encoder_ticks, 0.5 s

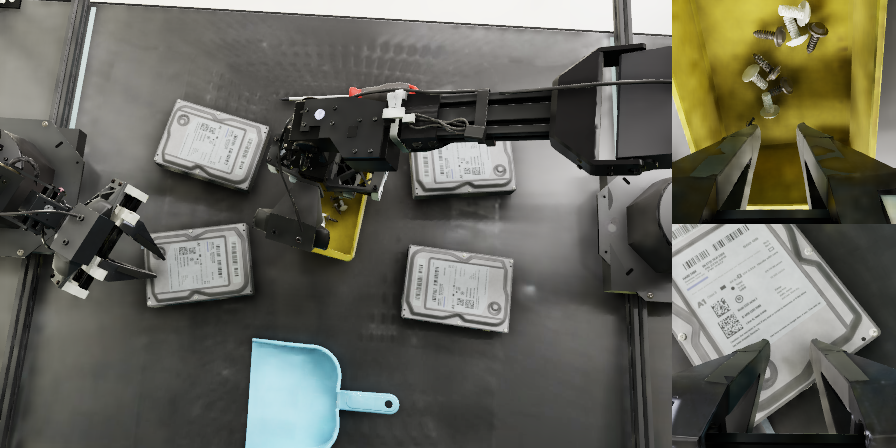R joints -24 -18 81 -1 -17 1, 99 -248 52, 29 64 -72, 91 -41 0, 21. L joints -4 35 -10 2 72 -81, -32 -4 43, 3 12 -99, -23 -97 -12, 18. Camera 175 22 774, -20 -3 -98, -7 100 -1
1771,1839,2974,2040,1851,2065,21,2004,2445,1931,2067,2862,1123,18

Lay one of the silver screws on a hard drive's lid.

1774,1852,2986,2045,1830,2055,20,2005,2471,1943,2065,2849,1124,18
